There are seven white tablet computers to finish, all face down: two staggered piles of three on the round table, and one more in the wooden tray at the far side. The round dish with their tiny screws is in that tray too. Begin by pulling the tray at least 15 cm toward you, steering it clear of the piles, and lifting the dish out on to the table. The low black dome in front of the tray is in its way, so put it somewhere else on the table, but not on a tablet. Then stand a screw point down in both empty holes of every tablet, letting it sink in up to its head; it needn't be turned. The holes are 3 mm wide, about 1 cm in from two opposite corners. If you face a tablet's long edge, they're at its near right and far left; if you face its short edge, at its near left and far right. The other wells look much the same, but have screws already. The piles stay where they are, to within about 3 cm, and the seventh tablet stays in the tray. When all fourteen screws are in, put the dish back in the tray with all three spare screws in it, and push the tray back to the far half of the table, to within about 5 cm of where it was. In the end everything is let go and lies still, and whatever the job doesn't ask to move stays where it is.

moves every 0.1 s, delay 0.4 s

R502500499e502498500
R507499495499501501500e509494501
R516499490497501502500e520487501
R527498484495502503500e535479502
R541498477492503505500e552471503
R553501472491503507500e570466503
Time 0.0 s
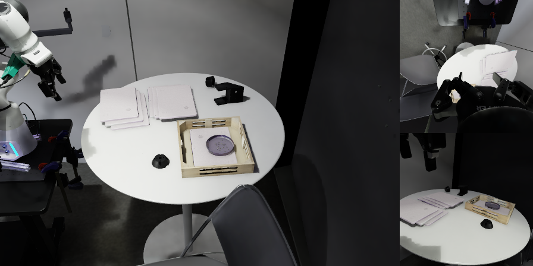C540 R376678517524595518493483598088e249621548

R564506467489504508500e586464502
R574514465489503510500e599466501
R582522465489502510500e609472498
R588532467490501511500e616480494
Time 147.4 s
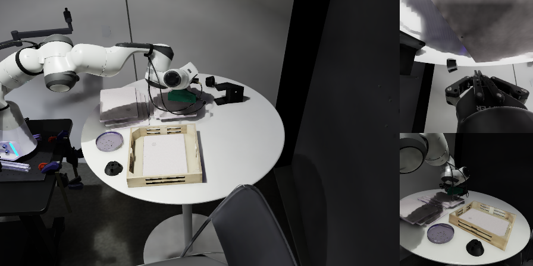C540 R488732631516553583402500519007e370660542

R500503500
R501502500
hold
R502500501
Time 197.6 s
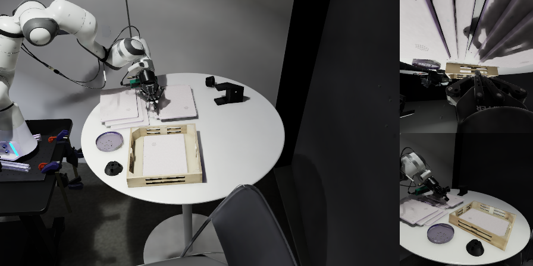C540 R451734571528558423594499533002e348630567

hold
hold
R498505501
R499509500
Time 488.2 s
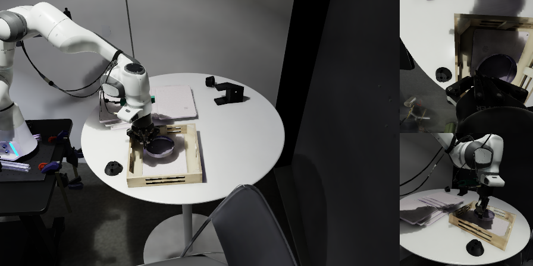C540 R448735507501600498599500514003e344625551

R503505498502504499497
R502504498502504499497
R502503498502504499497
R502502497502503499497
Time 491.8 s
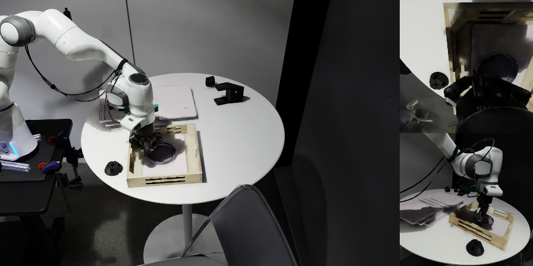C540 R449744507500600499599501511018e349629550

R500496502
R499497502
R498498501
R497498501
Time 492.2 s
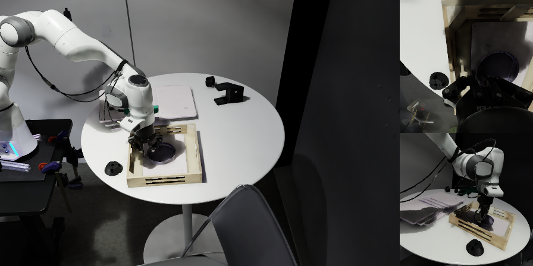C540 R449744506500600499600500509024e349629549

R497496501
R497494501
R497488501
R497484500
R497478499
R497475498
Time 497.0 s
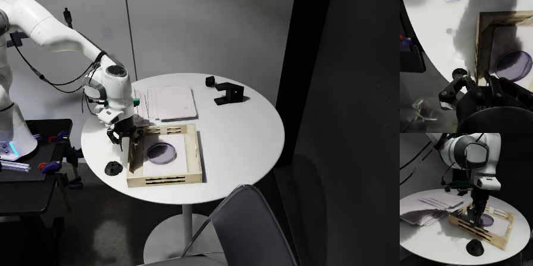C540 R431735505499600498600501509044e333617548

R505515500502498499500
R505514500502498499500
R505512500503498499500
R505510499503498499500
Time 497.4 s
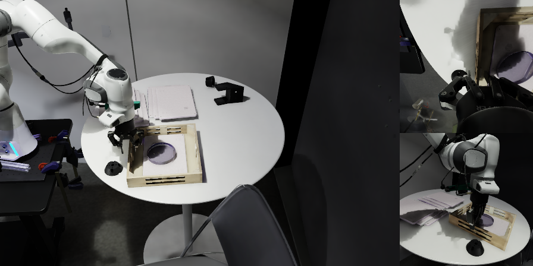C540 R431739505499600498600502508044e334618548

R505508499503498499500
R505507499502498499500
R504507499502498499460
R504506498502499500460
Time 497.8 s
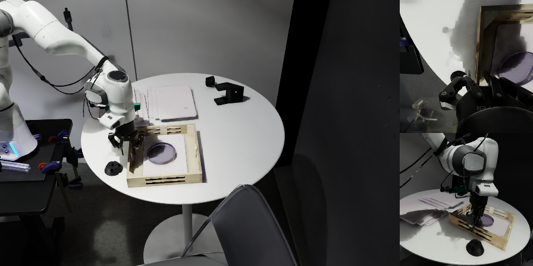C540 R431741505499600497600501508044e335619548

R503505498501499500460
R503502498501499500469
R503500499500500500478
R500500499500500501486
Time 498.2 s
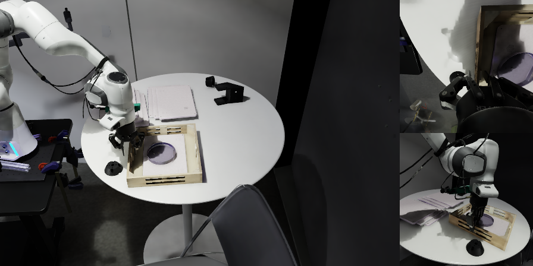C540 R431742505500600499600501509036e336619548

R500500500500500501486
R500500500500500501486
hold
hold
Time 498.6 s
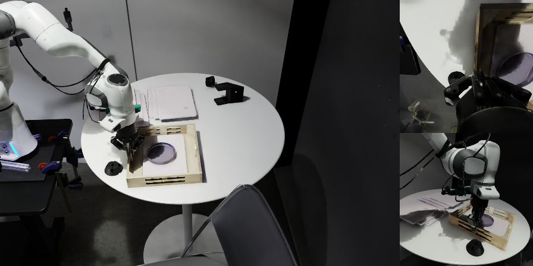C540 R432743505500600500599500510014e337620548

hold
hold
hold
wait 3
R500499500
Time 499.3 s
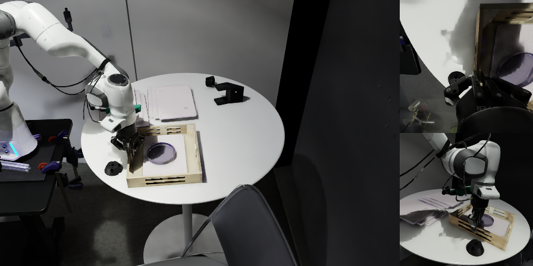C540 R432743505500600500599500510014e337620548

hold
R500497500
R500496500
R503494501
R506493501
R512491503
R517490504
R525490507
R530490508
R535490510
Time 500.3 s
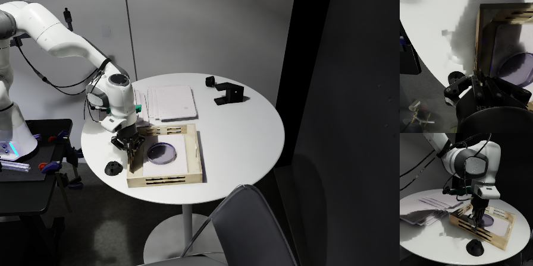C540 R433743505499600500599501510014e338620548

R538489510
R539489510501502498490
R540489510501503498490
R540489509501503498490
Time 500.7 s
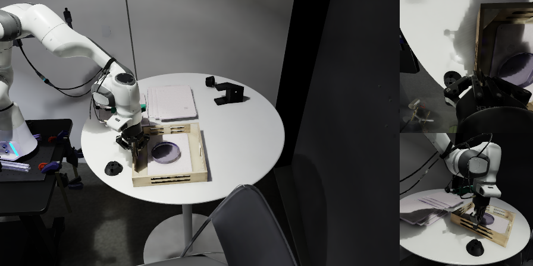C540 R438743506498600499599502512014e341623549

R540489509500503498490
R540488508500503498490
R540488508500503498490
R541488508501503498490
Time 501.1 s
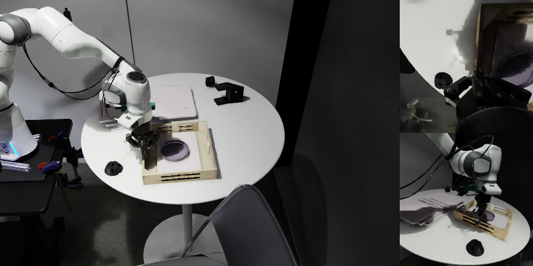C540 R447742509498600499599502513014e347627549

R541488508501503498490
R542488508501503498490
R542488508500503498490
R542488508500503498490
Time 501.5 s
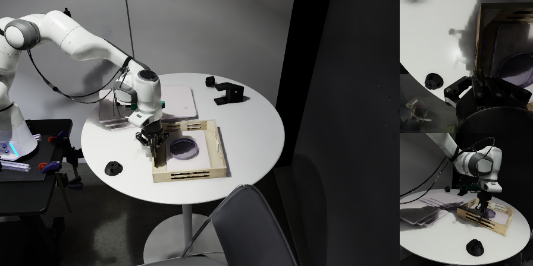C540 R456742511498600499599502513014e353632550

R542488508500503497490
R534488506501503497490
R531489506501503497490
R528489505501503498490
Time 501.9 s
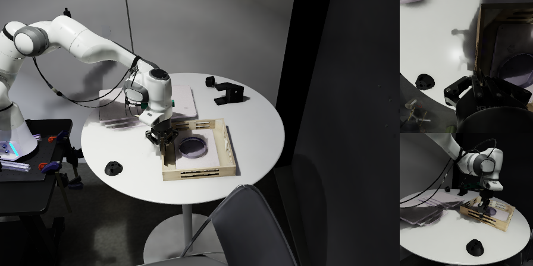C540 R465742514497600499599503513014e358639549

R527489505500503498490
R524489505500503497490
R522489504500503497490
R520489504500503497490
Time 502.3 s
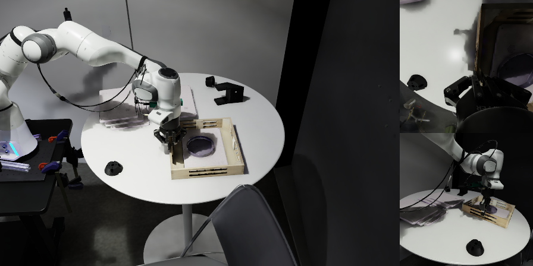C540 R472742515497600499599503513014e363645549

R519489504500503497490
R518489504500503497490
R518489505501503497490
R518489505501503497490
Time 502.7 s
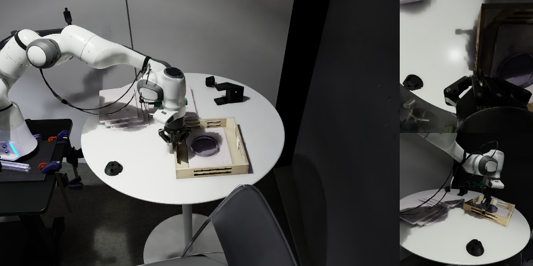C540 R477742516497600499599503513014e365650548

R515489504501503498490
R513489504500503498490
R511489503500503497490
R509489503500503497490
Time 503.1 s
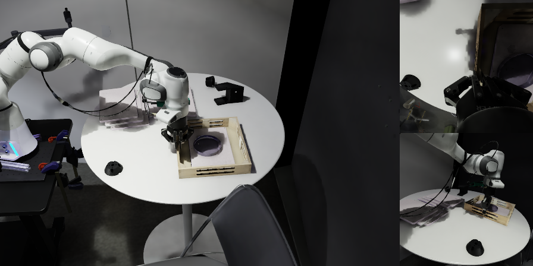C540 R479742517497600499599503513014e367653547

R508489503500503497490
R508489503500503497490
R508489503500503497490
R507489501500502497490
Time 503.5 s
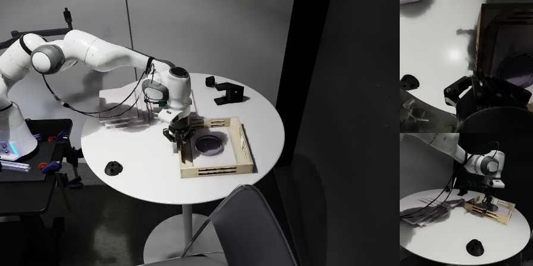C540 R481742517497600499599503513014e368655546

R505490499
R504491499
R502494498
R500496499
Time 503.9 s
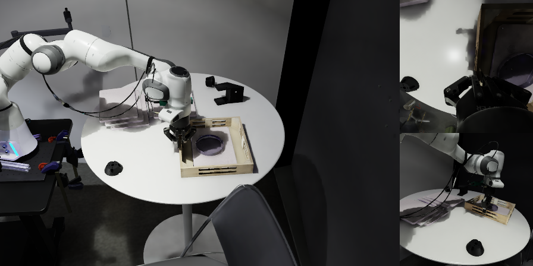C540 R482742518498600500599502511014e368655546

R499497499
R498498499
R497498500
R497499500
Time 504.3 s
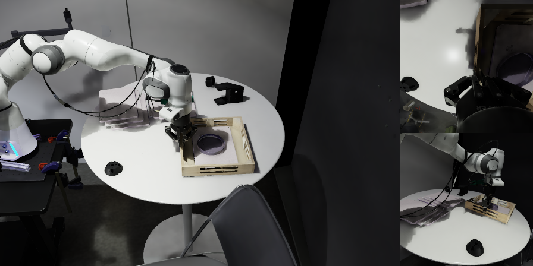C540 R483740518500600499600501510014e368655546

R497500500
R497503500
R498506500
R499508500
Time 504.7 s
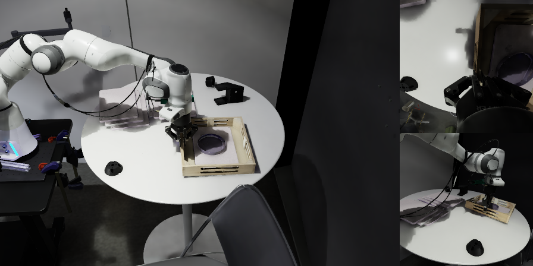C540 R484740518500600499600500510014e368655546

R500511501
R499510501
R499510501
R499510501500499502530
R499509501500499502530
R499509501500499502529
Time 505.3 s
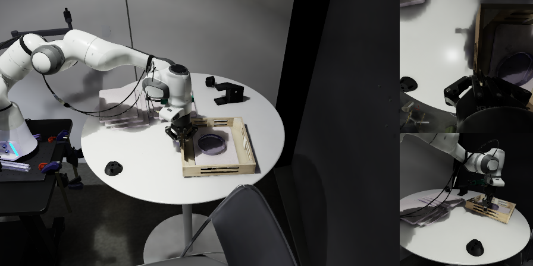C540 R484740517501600499600499510014e368655546

R498510501500499502520
R497511501500499502511
R497511501
R497510501
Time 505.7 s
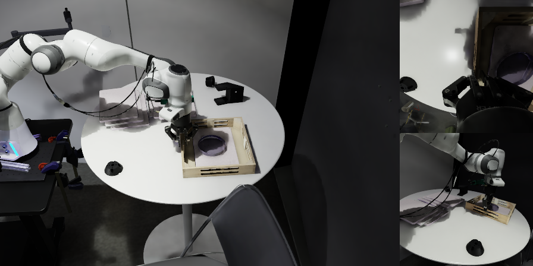C540 R484740517501600499600499509028e368655546

R498508500
R499504500
hold
R501498499
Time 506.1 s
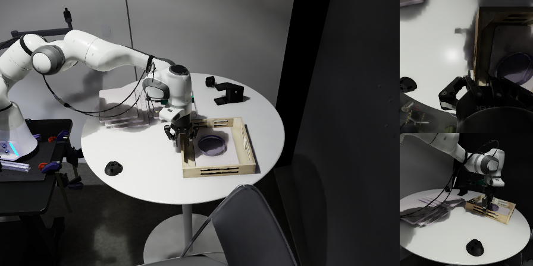C540 R484741518501600500600499510044e368655546

R501497499
R501497499
R500495499
R499494499
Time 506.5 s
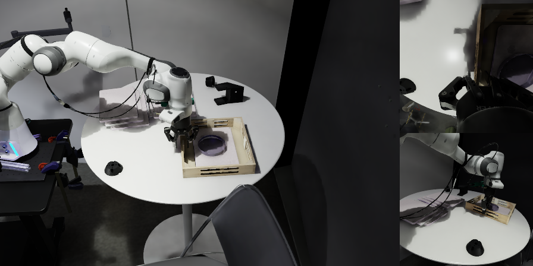C540 R483743518500600500600500510044e369656546

R497488500
R496482500
R495475500
R493470500
R489464499
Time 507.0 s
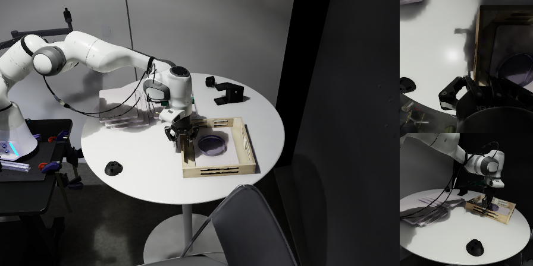C540 R484742518500600500599500510044e369656546

R486460499
R482457500
R479455500
R478463500
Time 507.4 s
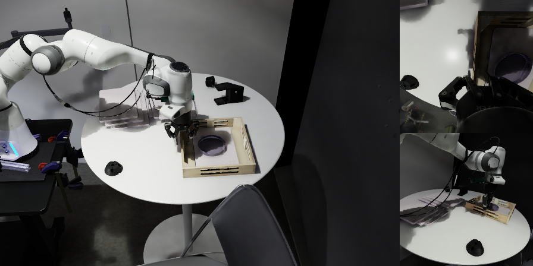C540 R484736518500600500599500511044e368655546

R478471500
R481484501
R485494501
R487500502
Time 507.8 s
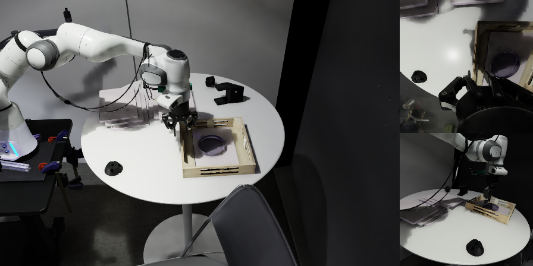C540 R482724517501600500599499511044e365650546

R489502502
R490501502
R491500502
R491499502
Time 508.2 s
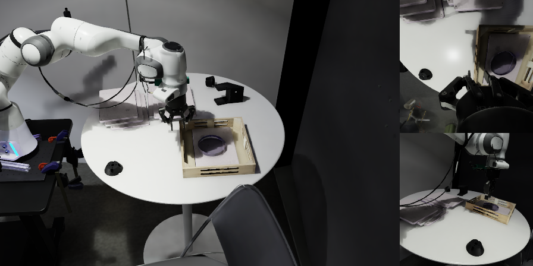C540 R480718517501600500599499511043e363646546

R493499502
R496500500
hold
R501501498
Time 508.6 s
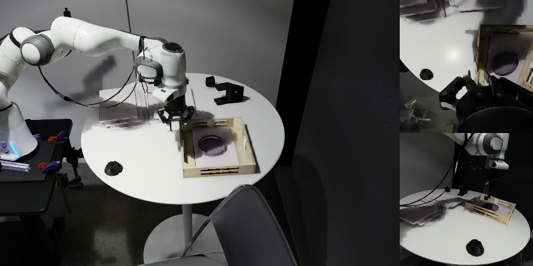C540 R479719517500600500599500511043e362645546

R503502498
R504501499
R503501500
R503500500
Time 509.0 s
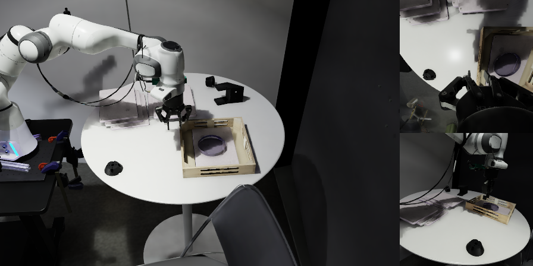C540 R477718518499600500599501511043e361643547

R502500500
hold
hold
hold
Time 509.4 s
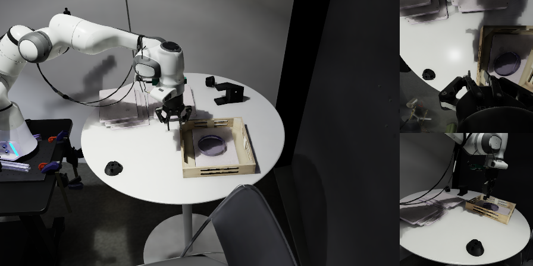C540 R477719517499600499599501510043e361643547

hold
hold
hold
hold
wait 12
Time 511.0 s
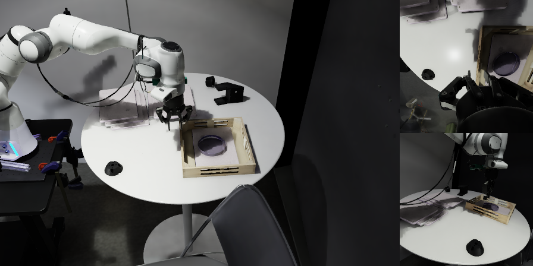C540 R477719518500600499599500511043e361643547

done
